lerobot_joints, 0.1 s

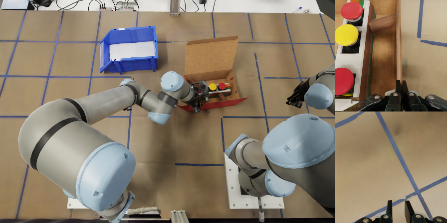R joints 44 -100 130 -121 -89 71, 352 -539 136, 0 0 -100, -89 46 0, 20. L joints -121 -107 -122 -22 66 -313, 349 -118 91, 3 -50 -87, -99 -14 5, 4. Camera 28 52 959, 31 -1 -95, 0 -100 1
{"right_j1.pos": 43.7, "right_j2.pos": -99.5, "right_j3.pos": 130.3, "right_j4.pos": -121.4, "right_j5.pos": -89.2, "right_j6.pos": 71.5, "right_grip.pos": 23, "left_j1.pos": -121.0, "left_j2.pos": -107.4, "left_j3.pos": -122.5, "left_j4.pos": -22.3, "left_j5.pos": 66.4, "left_j6.pos": -313.4, "left_grip.pos": 5}

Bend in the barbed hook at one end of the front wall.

{"right_j1.pos": 54.2, "right_j2.pos": -100.2, "right_j3.pos": 130.9, "right_j4.pos": -121.4, "right_j5.pos": -89.3, "right_j6.pos": 51.9, "right_grip.pos": 23, "left_j1.pos": -121.0, "left_j2.pos": -107.4, "left_j3.pos": -122.5, "left_j4.pos": -22.3, "left_j5.pos": 66.3, "left_j6.pos": -313.4, "left_grip.pos": 0}
